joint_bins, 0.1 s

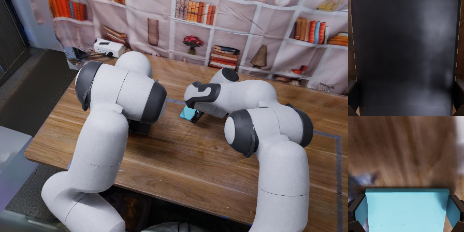R joints 15 48 11 -96 19 153 63, 638 80 16, 7 33 -94, -98 21 0, 72. L joints -23 31 29 -131 -35 154 78, 508 341 10, 0 0 -100, -100 -3 0, 83. Camera -228 -53 1157, 58 16 -80, 28 -96 1

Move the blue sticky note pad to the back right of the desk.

128 123 128 126 128 125 129 97 124 122 133 126 134 124 124 128
